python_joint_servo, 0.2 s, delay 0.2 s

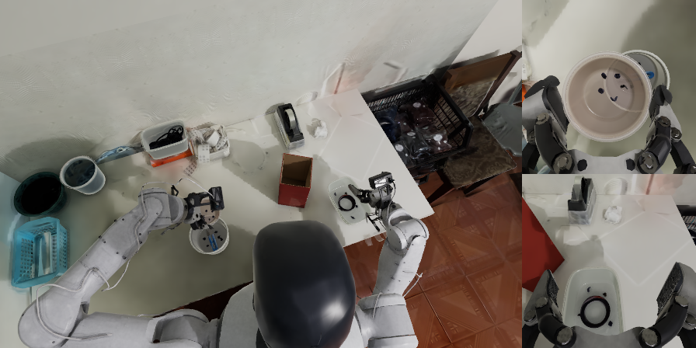R joints -87 -76 122 -127 -50 -28 60, 455 -352 188, 93 24 -28, 26 -97 1, 120. L joints 123 18 -137 -120 4 -40 -48, 374 209 218, 21 -43 -88, -98 -11 -18, 95. Camera 42 48 1188, 42 -3 -91, -9 -100 -1
right.servo_j([-1.516, -1.329, 2.127, -2.216, -0.866, -0.480, 1.043])
right.gripper.move(0.120)
left.servo_j([2.151, 0.310, -2.397, -2.088, 0.074, -0.703, -0.832])
left.gripper.move(0.095)

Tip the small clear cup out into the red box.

left.servo_j([2.339, 0.737, -2.610, -1.816, 0.312, -0.845, -0.480])
left.gripper.move(0.092)
